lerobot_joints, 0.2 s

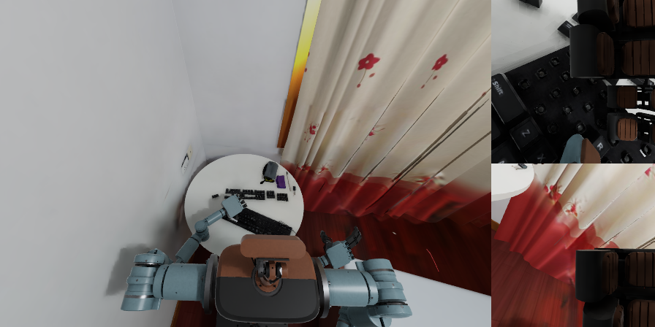R joints 88 -93 32 68 -98 -131 -38, 276 -411 142, 78 1 -62, -4 100 -2, 144, tips -79 -43 124, -125 -204 92, -100 -217 86, -14 -82 62, 6 -92 53. L joints -99 -78 -60 75 -118 -25 -49, 458 117 28, 22 21 -95, 85 -52 8, 23, tips -72 82 101, -71 112 107, -49 124 107, -12 82 61, 8 92 54. Camera -103 67 1176, 64 1 -77, 3 -100 1
{"right_j1.pos": 87.9, "right_j2.pos": -93.2, "right_j3.pos": 31.9, "right_j4.pos": 67.9, "right_j5.pos": -97.7, "right_j6.pos": -130.8, "right_j7.pos": -37.8, "right_grip.pos": 100, "right_thumb_x.pos": -78.6, "right_thumb_y.pos": -42.5, "right_thumb_z.pos": 123.7, "right_index_x.pos": -125.1, "right_index_y.pos": -203.6, "right_index_z.pos": 92.1, "right_middle_x.pos": -100.4, "right_middle_y.pos": -217.0, "right_middle_z.pos": 86.4, "right_ring_x.pos": -14.2, "right_ring_y.pos": -81.8, "right_ring_z.pos": 61.7, "right_little_x.pos": 5.5, "right_little_y.pos": -91.8, "right_little_z.pos": 52.7, "left_j1.pos": -99.3, "left_j2.pos": -78.0, "left_j3.pos": -60.0, "left_j4.pos": 75.4, "left_j5.pos": -117.6, "left_j6.pos": -25.3, "left_j7.pos": -49.3, "left_grip.pos": 16, "left_thumb_x.pos": -71.5, "left_thumb_y.pos": 81.5, "left_thumb_z.pos": 101.1, "left_index_x.pos": -70.9, "left_index_y.pos": 112.0, "left_index_z.pos": 106.7, "left_middle_x.pos": -48.7, "left_middle_y.pos": 124.0, "left_middle_z.pos": 106.9, "left_ring_x.pos": -12.1, "left_ring_y.pos": 82.1, "left_ring_z.pos": 60.5, "left_little_x.pos": 8.3, "left_little_y.pos": 92.0, "left_little_z.pos": 53.8}

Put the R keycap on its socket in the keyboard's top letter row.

{"right_j1.pos": 87.9, "right_j2.pos": -93.2, "right_j3.pos": 31.9, "right_j4.pos": 67.9, "right_j5.pos": -97.7, "right_j6.pos": -130.8, "right_j7.pos": -37.8, "right_grip.pos": 99, "right_thumb_x.pos": -78.6, "right_thumb_y.pos": -42.7, "right_thumb_z.pos": 123.6, "right_index_x.pos": -125.5, "right_index_y.pos": -204.1, "right_index_z.pos": 91.5, "right_middle_x.pos": -100.7, "right_middle_y.pos": -217.4, "right_middle_z.pos": 86.0, "right_ring_x.pos": -14.2, "right_ring_y.pos": -81.8, "right_ring_z.pos": 61.7, "right_little_x.pos": 5.5, "right_little_y.pos": -91.8, "right_little_z.pos": 52.7, "left_j1.pos": -99.3, "left_j2.pos": -78.1, "left_j3.pos": -60.2, "left_j4.pos": 75.2, "left_j5.pos": -117.7, "left_j6.pos": -25.5, "left_j7.pos": -49.0, "left_grip.pos": 21, "left_thumb_x.pos": -71.8, "left_thumb_y.pos": 80.1, "left_thumb_z.pos": 102.6, "left_index_x.pos": -72.4, "left_index_y.pos": 115.8, "left_index_z.pos": 108.5, "left_middle_x.pos": -50.6, "left_middle_y.pos": 129.2, "left_middle_z.pos": 108.9, "left_ring_x.pos": -12.1, "left_ring_y.pos": 82.3, "left_ring_z.pos": 61.0, "left_little_x.pos": 8.3, "left_little_y.pos": 91.9, "left_little_z.pos": 53.8}
